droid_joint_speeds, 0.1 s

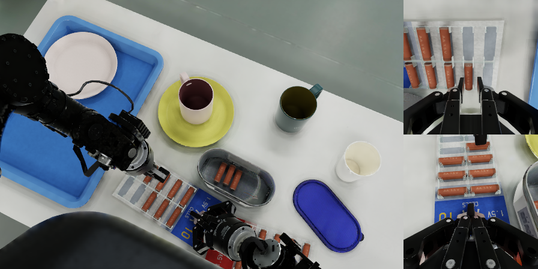R joints 29 -1 10 57 26 -7 -12, 239 51 17, 15 69 -71, 98 -21 0, 0. L joints -73 15 43 -81 33 -2 24, 287 192 33, 8 -8 -99, 13 99 -7, 24. Camera 112 -23 1000, 30 14 -95, 42 -91 0

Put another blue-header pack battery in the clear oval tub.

[0.00, 0.00, 0.00, 0.00, 0.00, 0.00, 0.00, 1.00, 0.04, -0.03, 0.02, 0.03, 0.00, 0.02, -0.01, 0.73]
